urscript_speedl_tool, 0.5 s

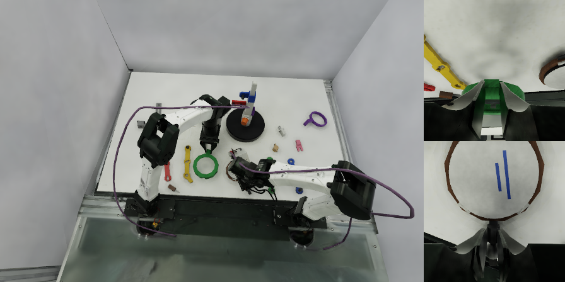R 139 901 278, -14 93 35, 90 -3 43, 15. L -13 857 415, 0 100 -10, 98 -1 -17, 18. Camera 930, 0 88 47, 100 0 0

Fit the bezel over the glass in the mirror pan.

speedl(in_tool([-0.002, 0.000, -0.001, 0.01, 0.00, -0.02]), a=5) # right
rq_move(255) # right
speedl(in_tool([0.000, 0.000, 0.001, 0.00, 0.00, 0.00]), a=5) # left
rq_move(255) # left
